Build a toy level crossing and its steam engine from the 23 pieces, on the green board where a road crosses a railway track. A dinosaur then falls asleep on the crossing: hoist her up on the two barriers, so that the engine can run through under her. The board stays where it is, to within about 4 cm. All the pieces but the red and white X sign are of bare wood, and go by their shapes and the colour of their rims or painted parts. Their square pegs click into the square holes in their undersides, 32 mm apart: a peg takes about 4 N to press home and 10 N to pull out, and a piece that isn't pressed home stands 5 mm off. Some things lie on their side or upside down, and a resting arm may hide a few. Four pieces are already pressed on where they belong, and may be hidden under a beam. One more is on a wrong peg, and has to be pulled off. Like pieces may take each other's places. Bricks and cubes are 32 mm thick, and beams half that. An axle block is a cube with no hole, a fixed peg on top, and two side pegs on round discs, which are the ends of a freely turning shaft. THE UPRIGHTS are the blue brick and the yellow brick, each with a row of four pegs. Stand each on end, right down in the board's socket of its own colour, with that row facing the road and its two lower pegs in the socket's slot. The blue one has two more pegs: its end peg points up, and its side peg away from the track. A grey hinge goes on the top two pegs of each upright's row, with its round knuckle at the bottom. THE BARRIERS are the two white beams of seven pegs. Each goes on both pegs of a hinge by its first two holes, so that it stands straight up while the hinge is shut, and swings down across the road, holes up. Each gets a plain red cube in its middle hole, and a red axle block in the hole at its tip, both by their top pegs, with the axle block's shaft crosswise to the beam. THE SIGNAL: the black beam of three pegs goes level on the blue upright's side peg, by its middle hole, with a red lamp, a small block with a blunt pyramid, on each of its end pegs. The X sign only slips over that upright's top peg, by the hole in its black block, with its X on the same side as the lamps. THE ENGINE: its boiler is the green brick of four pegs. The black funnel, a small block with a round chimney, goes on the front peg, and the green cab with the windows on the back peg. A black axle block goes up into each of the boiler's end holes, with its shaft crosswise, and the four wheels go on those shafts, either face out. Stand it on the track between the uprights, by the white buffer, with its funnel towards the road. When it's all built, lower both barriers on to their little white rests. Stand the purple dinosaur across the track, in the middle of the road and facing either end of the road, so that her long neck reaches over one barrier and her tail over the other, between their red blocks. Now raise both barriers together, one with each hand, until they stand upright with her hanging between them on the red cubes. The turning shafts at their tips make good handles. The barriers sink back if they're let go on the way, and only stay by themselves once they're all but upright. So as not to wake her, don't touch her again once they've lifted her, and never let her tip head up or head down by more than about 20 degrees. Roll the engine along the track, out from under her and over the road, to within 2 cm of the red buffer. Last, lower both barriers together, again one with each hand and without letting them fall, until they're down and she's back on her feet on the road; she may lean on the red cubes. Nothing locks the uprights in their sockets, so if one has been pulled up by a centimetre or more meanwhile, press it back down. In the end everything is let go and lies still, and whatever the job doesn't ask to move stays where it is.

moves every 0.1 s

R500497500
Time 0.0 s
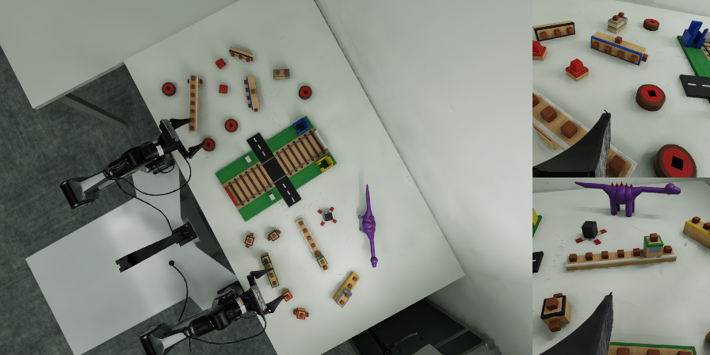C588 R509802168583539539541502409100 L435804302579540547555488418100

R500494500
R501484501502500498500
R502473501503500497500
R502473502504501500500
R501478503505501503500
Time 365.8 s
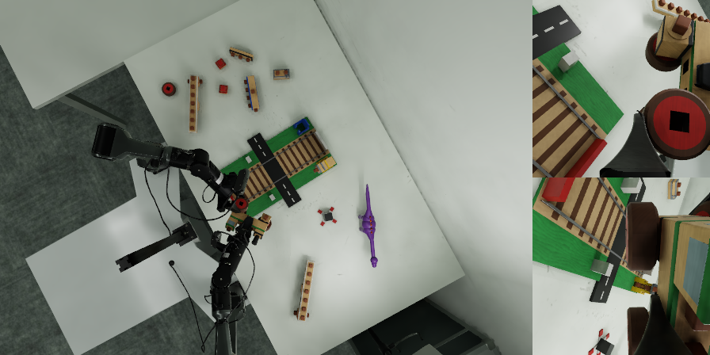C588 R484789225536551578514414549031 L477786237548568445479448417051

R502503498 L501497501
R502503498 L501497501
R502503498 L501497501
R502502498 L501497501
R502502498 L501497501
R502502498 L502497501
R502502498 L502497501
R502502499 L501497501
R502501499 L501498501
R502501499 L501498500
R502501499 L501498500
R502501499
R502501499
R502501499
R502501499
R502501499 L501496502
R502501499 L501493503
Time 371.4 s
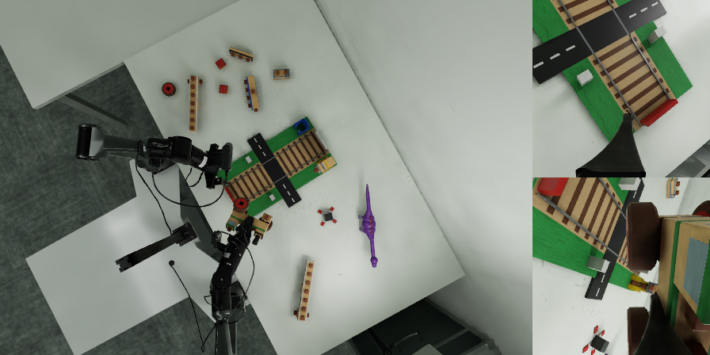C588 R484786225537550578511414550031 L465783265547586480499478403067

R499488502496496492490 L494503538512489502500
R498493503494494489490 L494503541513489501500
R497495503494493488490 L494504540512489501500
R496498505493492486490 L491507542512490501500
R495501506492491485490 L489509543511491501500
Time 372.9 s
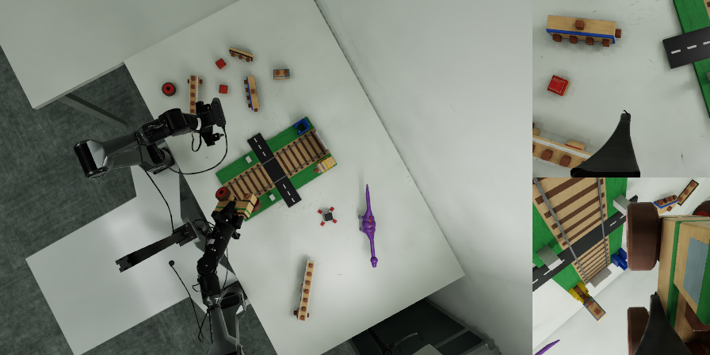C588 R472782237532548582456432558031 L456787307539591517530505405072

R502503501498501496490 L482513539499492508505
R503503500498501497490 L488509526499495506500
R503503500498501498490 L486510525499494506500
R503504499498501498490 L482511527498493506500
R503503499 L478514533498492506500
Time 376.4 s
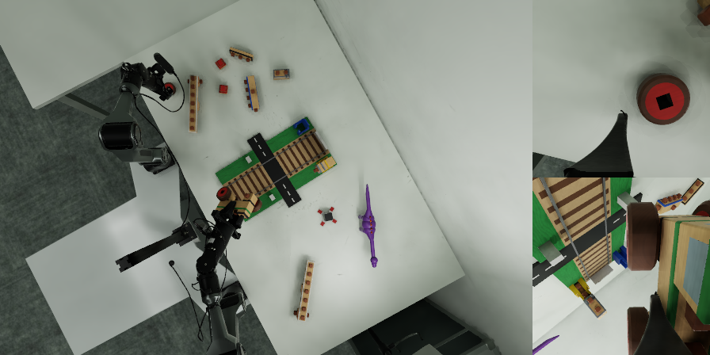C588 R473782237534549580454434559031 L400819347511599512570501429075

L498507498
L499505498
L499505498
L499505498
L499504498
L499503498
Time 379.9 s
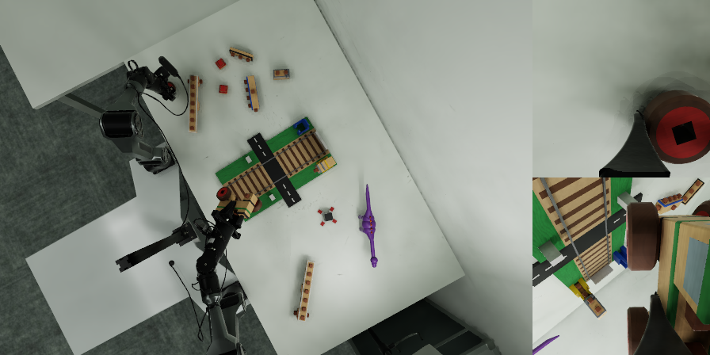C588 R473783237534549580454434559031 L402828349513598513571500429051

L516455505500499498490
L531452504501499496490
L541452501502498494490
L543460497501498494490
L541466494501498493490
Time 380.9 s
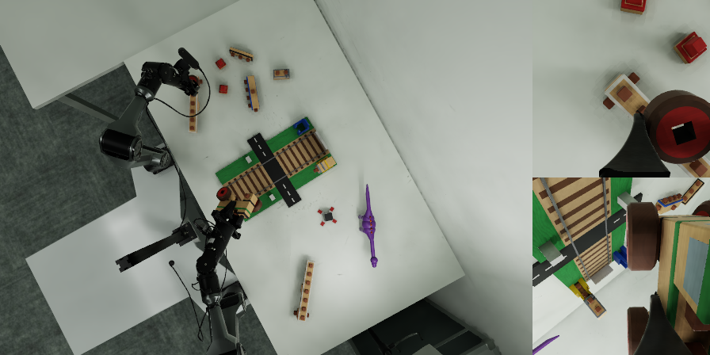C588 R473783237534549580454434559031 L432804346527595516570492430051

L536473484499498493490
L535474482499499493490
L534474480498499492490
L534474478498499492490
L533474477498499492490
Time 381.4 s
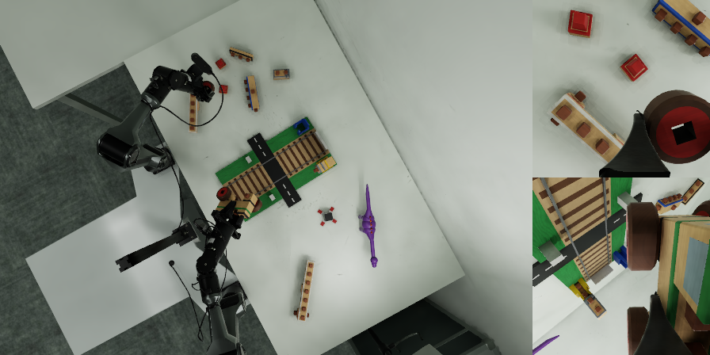C588 R473783237534549580454434559031 L446797338536592514569484430051

L532474475497499492490
L530475473496500492490
L529475472496500492490
L528475470496500493490
L527475468496500493490
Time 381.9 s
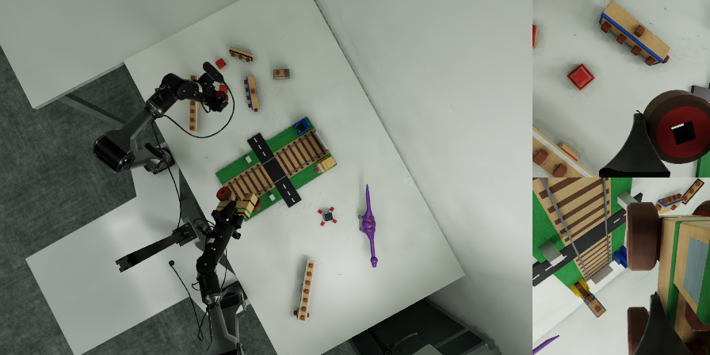C588 R473783237534549580454434559031 L460790327545589509566474430051

L525475467495500493490
L523476466494501493490
L522476465494501493490
L521476464494501493490
L519475463494501493490
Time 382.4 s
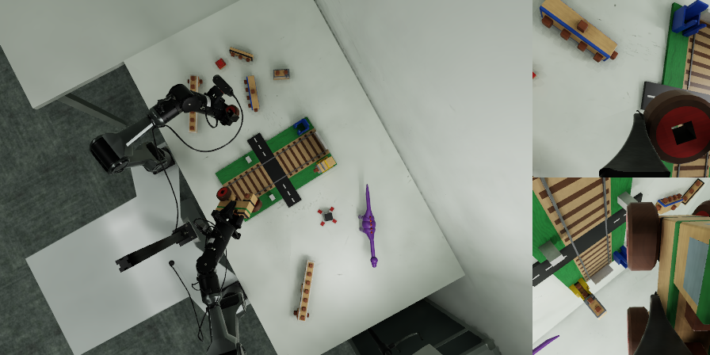C588 R473783237534549580454434559031 L470784313552586501562463430051

L518475463493501493490
L517475463493501493490
L514475462493501493490
L512475461492501493490
L511475461492501493490
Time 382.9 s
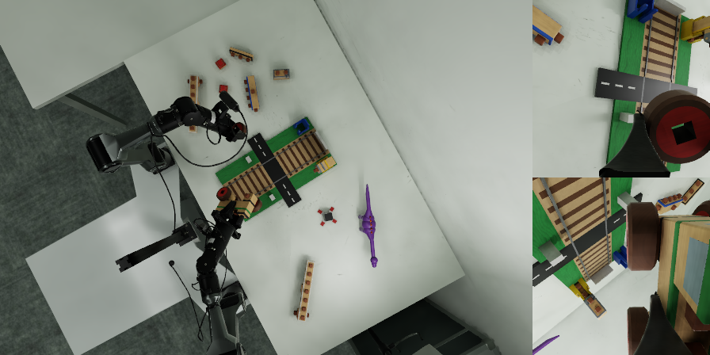C588 R473783237534549580454434559031 L476778297557581490557452433051

L510475460492501494490
L509475460492501494490
L508475461491501494490
L506475461491501494490
L504475460491502494490
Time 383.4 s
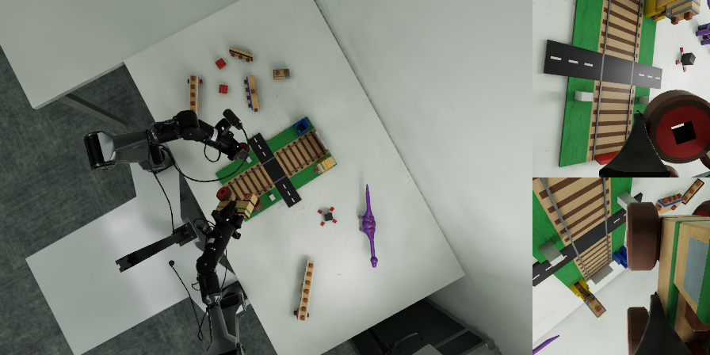C588 R473783237534549580454434559031 L479773279560577478552442437051

L503475460490502495490
L501475460490502495490
L499476459490502496490
L497476459490502496490
L496478461490502496490
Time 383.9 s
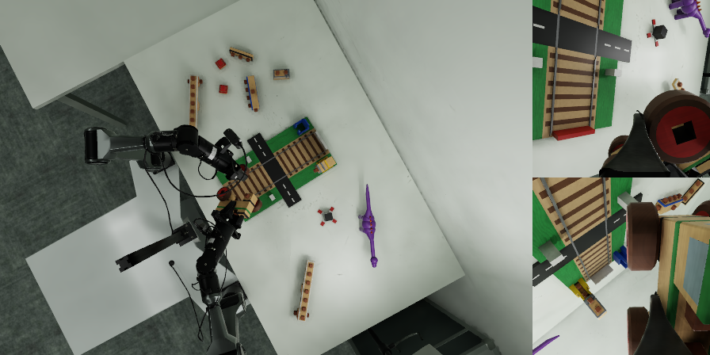C588 R473783237534549580454434559031 L479768261559572465548433443051

L496480466490501497490
L496482471492501497490
L496484477493500498490
L497486483494500498490
L499489487496500498490
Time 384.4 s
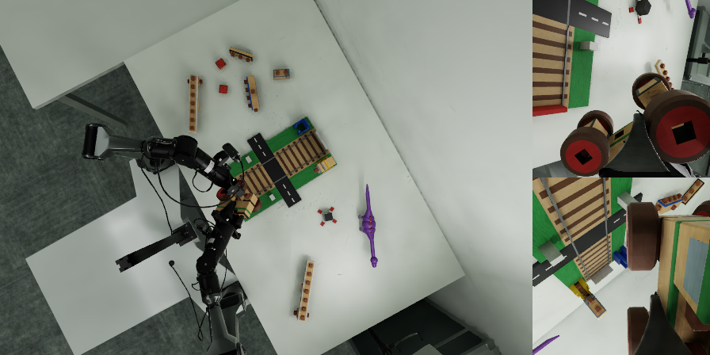C588 R473783237534549580454434559031 L477765250558569456547428449051

L500490489497500497490
L500492491497500497490
L500493493498499498490
L500495493
L500495493498499499490
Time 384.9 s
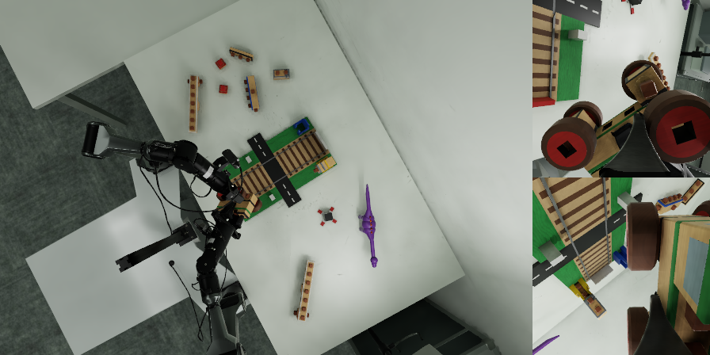C588 R473783237534549580454434559031 L476765244558567453546426451051

L501496495
L501496499
L501496501
L502496503
L502496503
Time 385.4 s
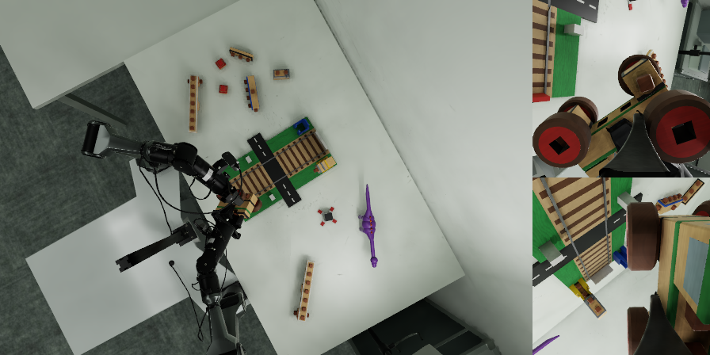C588 R473783237534549580454434559031 L476765243558566452546425452051

L502496504
L502496504
L502496503
L502496502
L501496502
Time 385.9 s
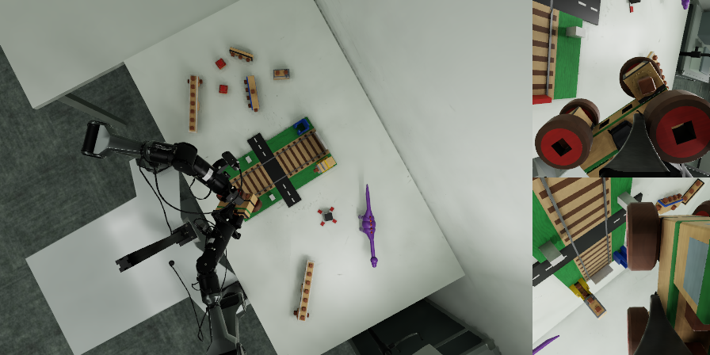C588 R473783237534549580454434559031 L476765243558567453546426451051

L501496501
L500497500
L500498500
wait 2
L502503503
L504506506
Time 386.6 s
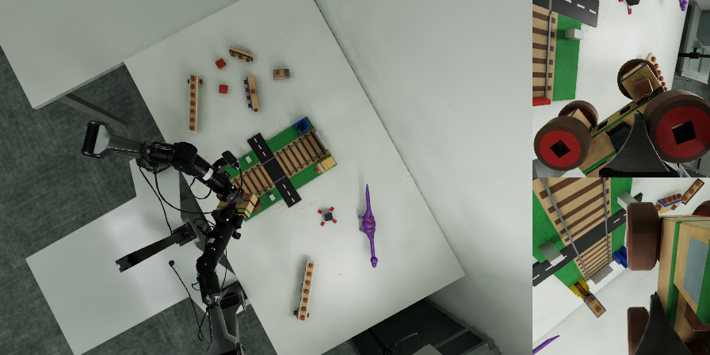C588 R473783237534549580454434559031 L477764244559566453545425451051

L506510508
L506514507
L505516505499500501490
L505517503
L505516502
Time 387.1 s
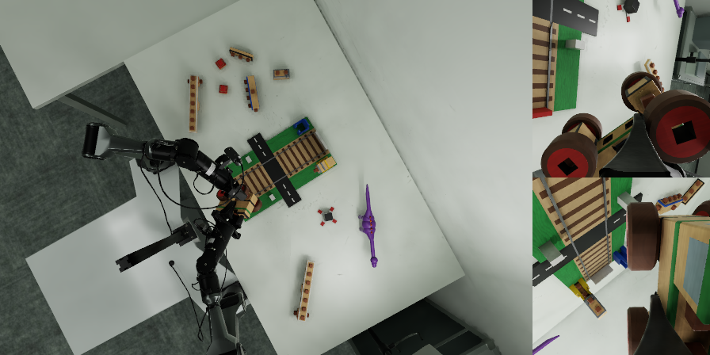C588 R473783237534549580454434559031 L479766247561564453543424452051

L505516501
L505516499
L505517498500501503490
L503514498500501503490
L501512499500501503490
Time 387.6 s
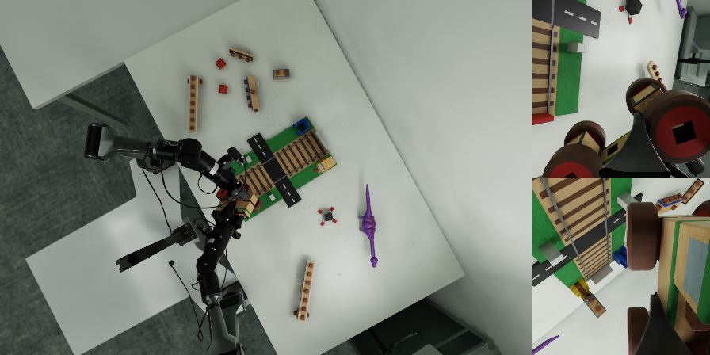C588 R473783237534549580454434559031 L481768247561564453543424452051

L500510499
L500510499
L500510499
L500510499499500503490
L500508499
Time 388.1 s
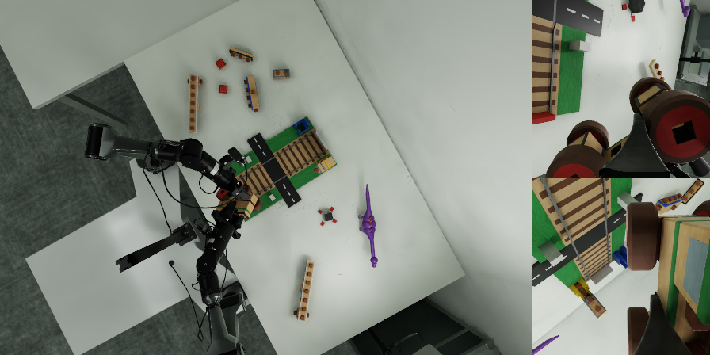C588 R473783237534549580454434559031 L481770247560565453544424452051

L500504499
hold
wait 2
L500501500
L500502500500499501490
L500502500
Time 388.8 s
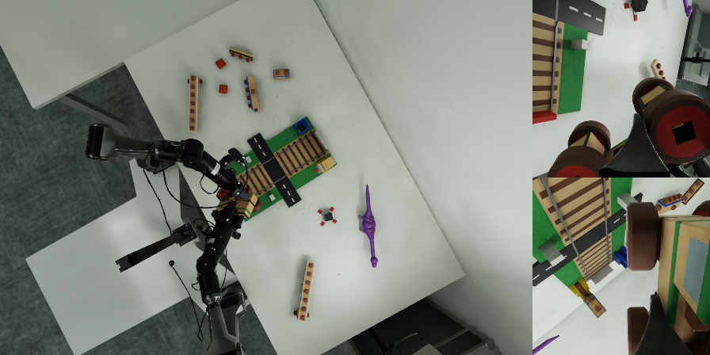C588 R473783237534549580454434559031 L481771247559565453545425452051

hold
hold
hold
hold
hold
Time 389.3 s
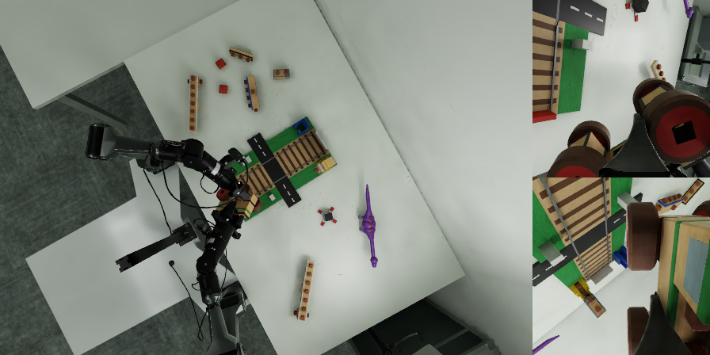C588 R473783237534549580454434559031 L481771247559565453546425453051

hold
hold
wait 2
L500501499
L500502499500501501490
L500502499
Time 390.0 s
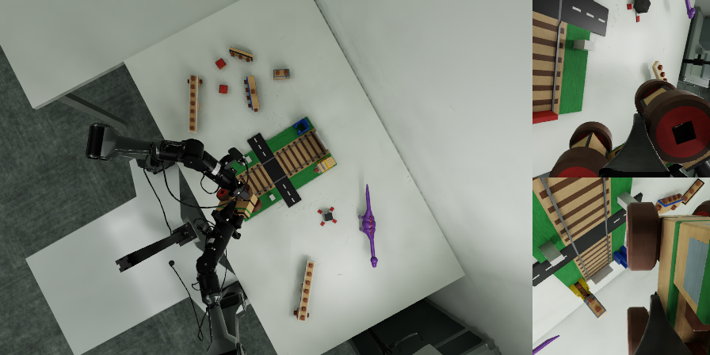C588 R473783237534549580454434559031 L481772247559566453547425453051

hold
hold
hold
hold
hold
L499499499
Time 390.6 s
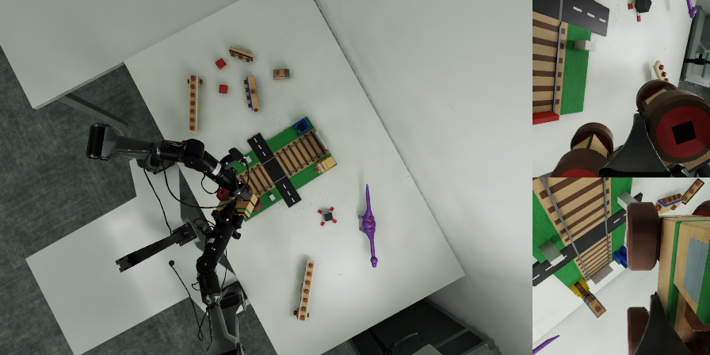C588 R473783237534549580454434559031 L481772247559566453546425452051

L499499499
hold
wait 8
L501500500
L501500499
L501499498
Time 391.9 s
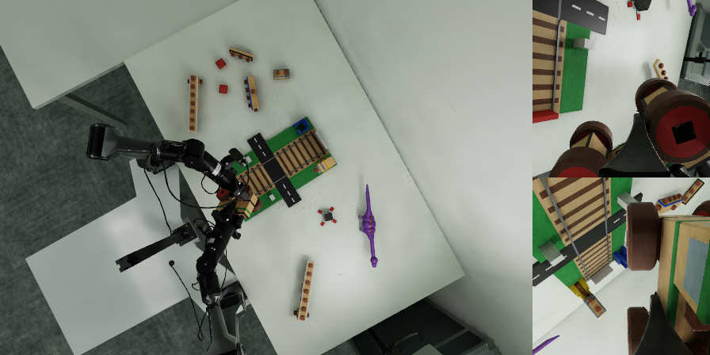C588 R473783237534549580454434559031 L481772247558566453546425452051

L501500499
L501501499
L501502499
L501502499
L501502499
L501502499
L501502499
L502503499
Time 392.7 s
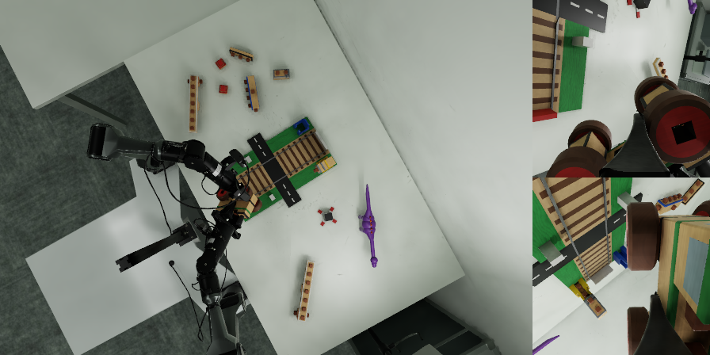C588 R473783237534549580454434559031 L481772246558566452546425452051

L503503499
L502504499
L502504499
L502504499
L501504499
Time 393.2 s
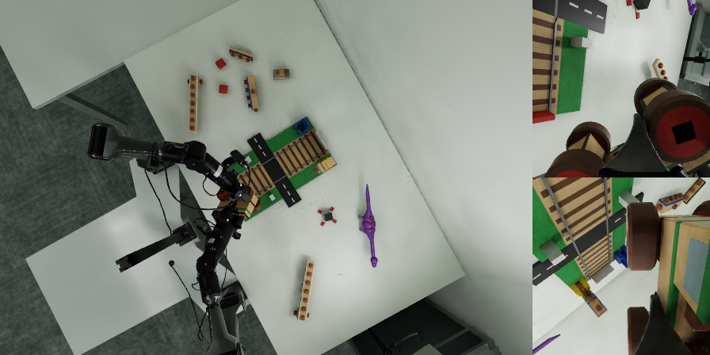C588 R473783237535549580454434560031 L482773245558566453546425452051

L500503500
L500502500
L500502500
hold
hold
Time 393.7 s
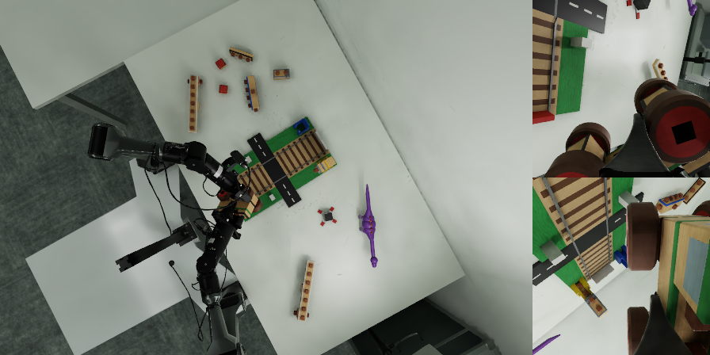C588 R473783237535549580454434560031 L482773245558566453546425453051

hold
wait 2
R499497502501499500490 L500503499
R497495503502497500490 L500504498500499502490
R496494504502497499490 L500505497
R493493505502496499490 L500507495499499503490
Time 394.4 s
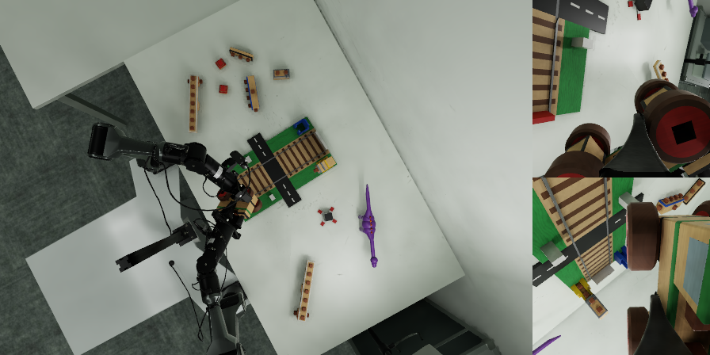C588 R473783237534549580455434560031 L482773245559566454547425453051

R492491506503495498490 L501509494499500503490
R492490506503495498490 L500508494
R492491506502495498490 L500508495
R492491505502495497490 L499507496
R493491505502495497490 L499506496
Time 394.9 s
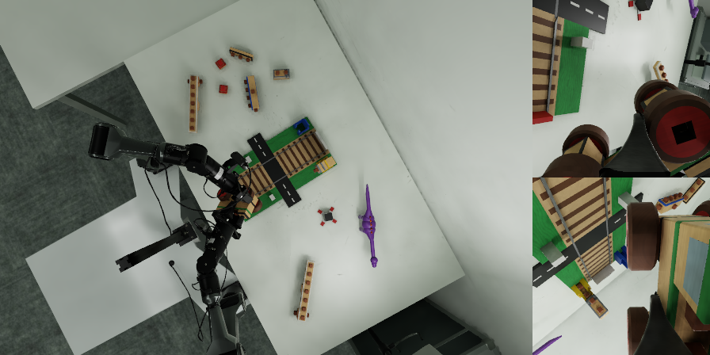C588 R473783237534549580455433560031 L483774244559566454548425454051

R493491506502495497490 L498506496
R493491505502495498490 L499506497
R493491505502495498490 L499506497
R493492505502495498490 L499505497
R493492505502496498490 L499505497
R494492505502496499490 L498506497
R494492505502496499490 L498506497
R494493504502496499490 L499505497
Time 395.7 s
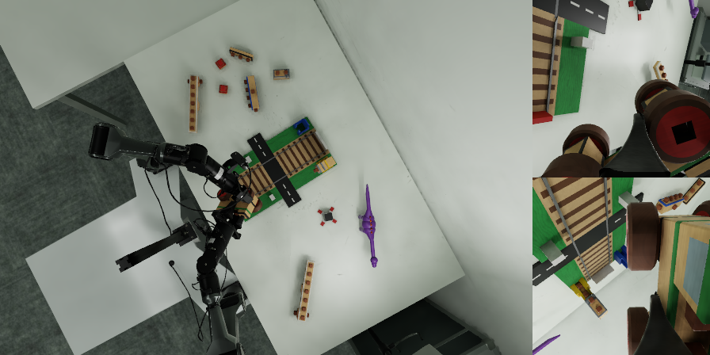C588 R473783237534549580454434560031 L483774244559566454548425454051

R493493504502496499490 L498505497
R493493504502496499490 L498505497
R494493504502496499490 L498505497
R494493504502496499490 L498506497
R493493504502496499490 L498506497
R493493504502496500490 L498505497
R496495503501498500490 L498503499
R498497502501499500490 L497501500
R500499500501500501490 L496499502500501501490
L496499502
R502501499500501501490 L496497503
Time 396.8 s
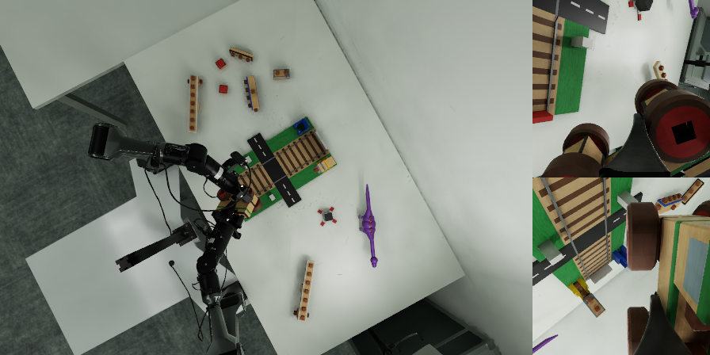C588 R473783237534548581453434559031 L483774245559566454548425454051

R504503498499503501490 L496495504500501500490
R505504497499503501490 L496493504
R505504497499503501490 L496494503
R505505496498503501490 L496495502
R506505496498504501490 L497495502
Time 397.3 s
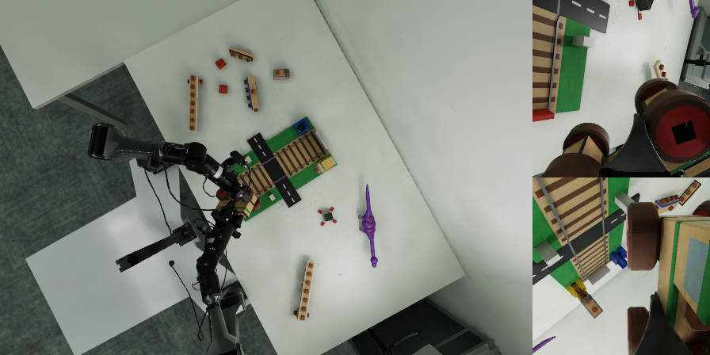C588 R473782238533548581453434558031 L482773245558567453548426454051

R506505496498504501490 L497496501
R506506495498504501490 L497496501
R506506496499504501490 L497496501
R506505496499504501490 L498496501
R506505496499504501490 L498496501
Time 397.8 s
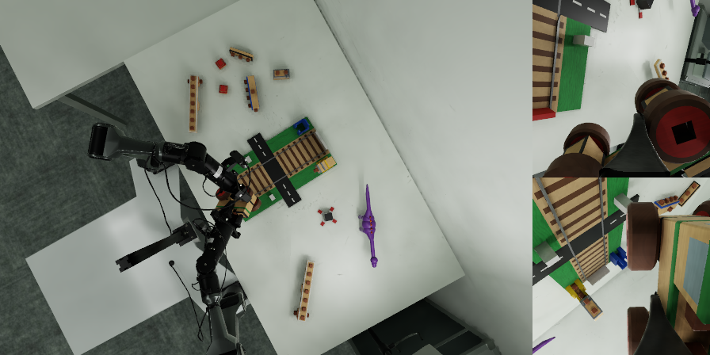C588 R472782238533548581453434558031 L482773245558567453548426453051

R506505496499503501490 L499497501
R506505496499503501490 L499497501
R506505497499503500490 L500497501
R505504497 L500497501
R505504497 L500497500
R505504497 L500497500
R505504497 L500497501
R504504497 L500498501
R504504497 L500498500
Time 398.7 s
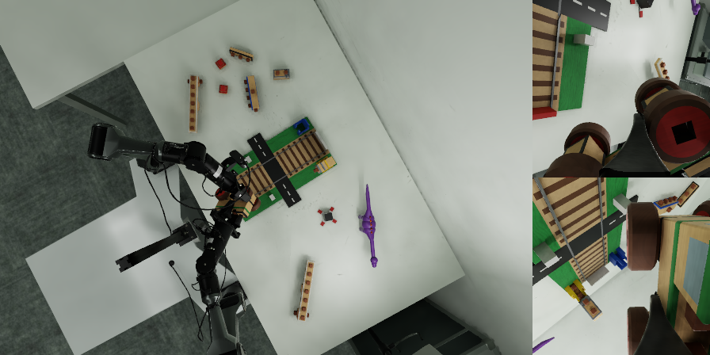C588 R472782238533548582453434558031 L481773245557567453548426453051

R504504497
R504504497
R504503498
R504503498
R504503498
R503503498
R503503498
R503502498
R503502498
R503502499
R503502499
R503502499
R503502499
R503502499
R503502499
R503502499
R503502499
R503502499
R503502499 L502502498
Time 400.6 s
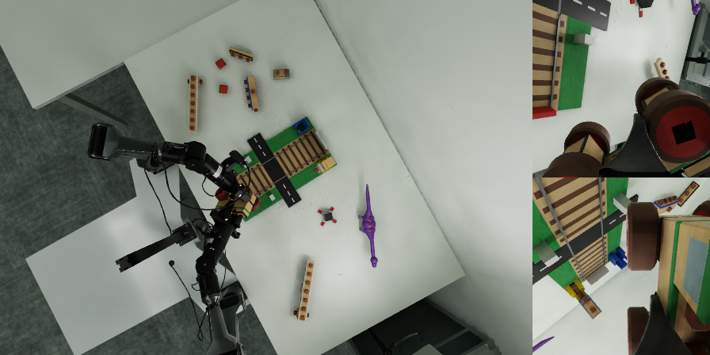C588 R472782238533547582452434558031 L481773245557567453548426453051

R503502499 L504504496
R502502499 L503503496500499500517
R501502499 L503504497500499500517
L502504499499499501515
R488492508502493500490 L502506499
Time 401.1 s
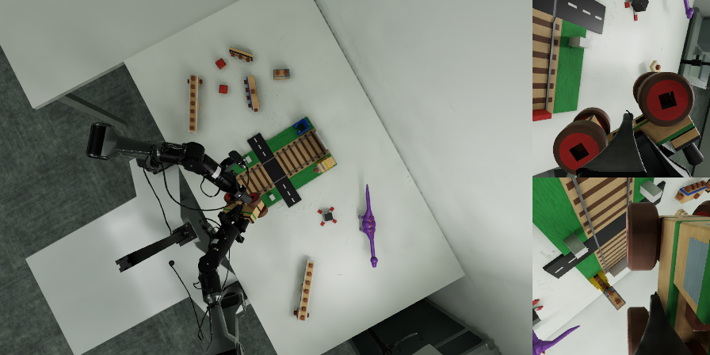C588 R478787234541551575460436566031 L482771245560565454547425454067

R481486513504490500490 L502508498
R482486512503491500490 L502509498
R486489509503493499490 L502508498
R491493505502495499490 L497502504
R496497502 L490495509
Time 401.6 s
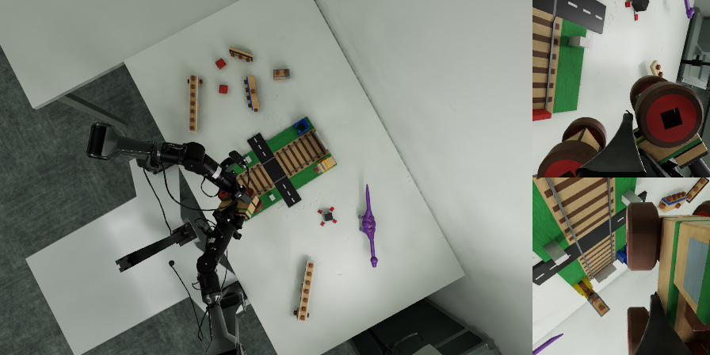C588 R474784237535549580455434560031 L482772245559566454548425455067

L487490510
L484487509
R504493498501502502490 L488490505
R508488496502504504490 L492495503
R511487494503507507490 L495498501
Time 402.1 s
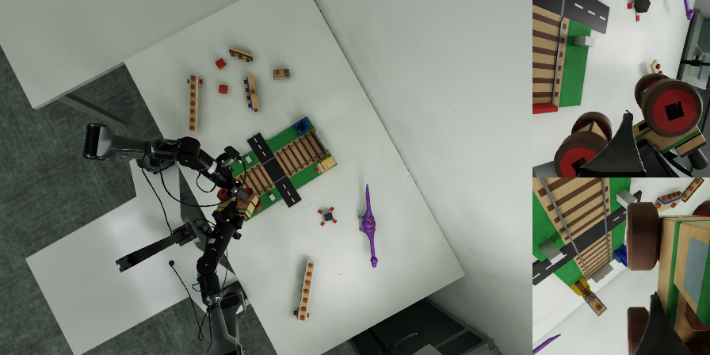C588 R474781237535548580456433559031 L479769248559566454549425455067

R514490492503509509490 L496499500
R516494491503510509490 L496498500
R517495490503510509490 L496498500
R517496490503511509490 L496498500
R518497490503512510490 L498499500
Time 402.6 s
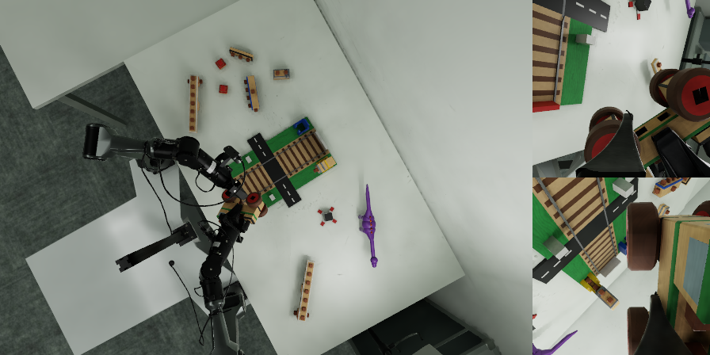C588 R478778235537549579469426560031 L478769248558566453548425454067

R517498490503512510490
R517497490503512510490
R517497491504511510490
R517498491504511510490
R516498491504511510490
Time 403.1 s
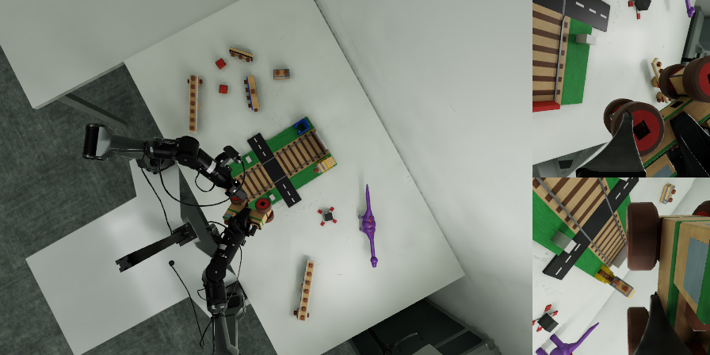C588 R484776232542549576485421560031 L478768248558566453548425454067

R514499491503511510490
R514499491503511510490
R515499491504512511490
R516499490505513512490
R517499490505514513490
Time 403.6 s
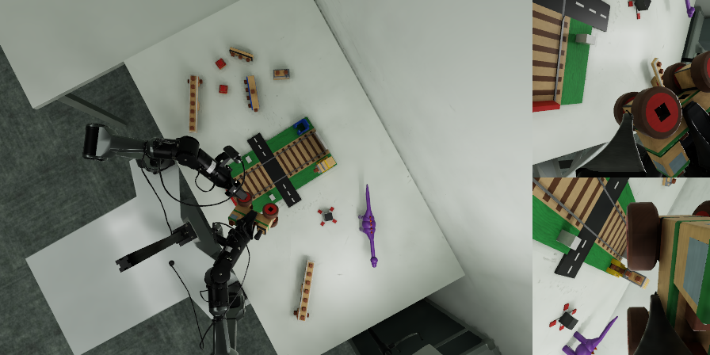C588 R489776230546551573502418557031 L478768248558566453548425454067

R518499490506515514490
R519499489506516515490
R518499489507517516490
R517500489507517516490
R517501490507518517490
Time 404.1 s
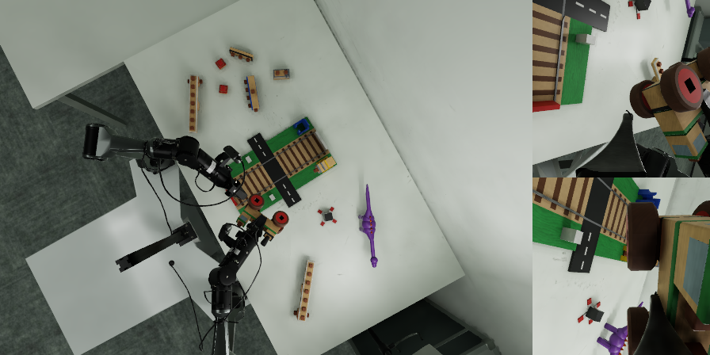C588 R496775226551554567527416547031 L478768248558566453548425454067

R517501491508518517490
R516501492508518518490
R516503492509518519490
R514504493509519519490
R513505494509519519490
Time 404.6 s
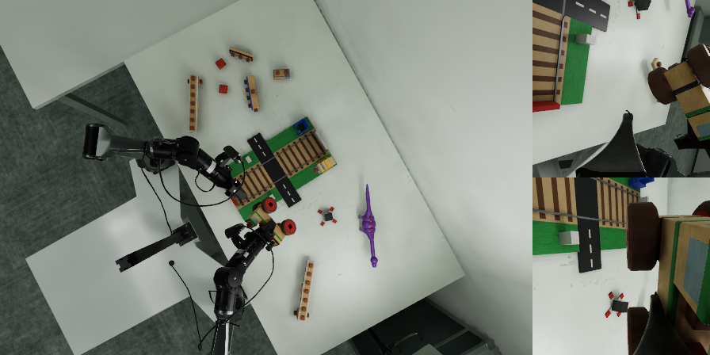C588 R502774224554558561554421528031 L478768248558566453548425454067

R512505497509518519490
R512506497508518519490
R511507499508518519490
R509507500509518519490
R509508501509518519490
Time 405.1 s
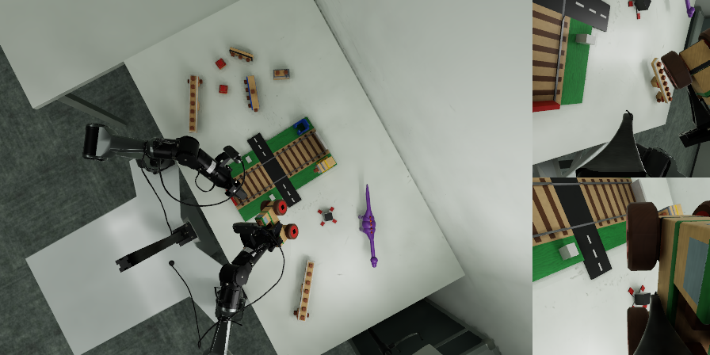C588 R507775223554563556574433504031 L478768248558566453548425454067

R508508501509518520490
R507508503509518519490
R506508504509517519490
R504506503506512514490
R504506503506512514490
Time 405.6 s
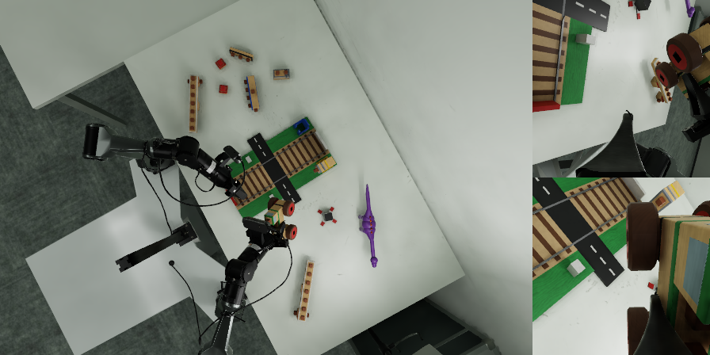C588 R509777224551569552585451482031 L478768248558566453548425454067

R504507505507513514490
R503506504506511512490
R502505503504507509490
R501503502502504505490
R500503501501502503490
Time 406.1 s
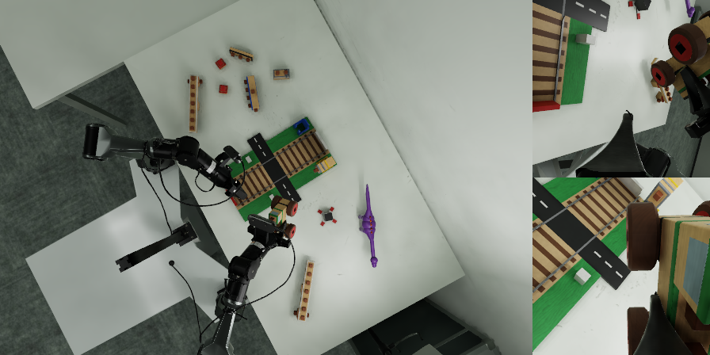C588 R511778225549571550587460471031 L478768248558566453548425454067

R500503501501502503490
R500503501
R500503501
hold
hold
